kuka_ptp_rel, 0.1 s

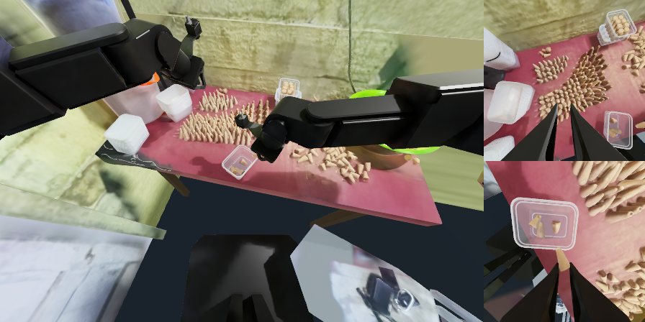R joints -71 27 97 -115 -71 -34 73, 464 -36 80, 10 13 -99, 83 -55 1, 16. L joints 74 -42 -79 102 77 30 -58, 642 150 192, 51 -27 -82, -47 -88 0, 19. Torso joints 100. Base. Camera 218 26 465, 51 0 -86, 0 -100 0

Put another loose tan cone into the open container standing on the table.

R: PTP_REL {A1 -0.58, A2 -3.47, A3 1.00, A4 0.48, A5 -1.03, A6 -3.40, A7 -0.28}
R: GRIP(11.1)
L: GRIP(20.4)
SET_base({forward 0.0, left 0.0, turn_left -0.06})
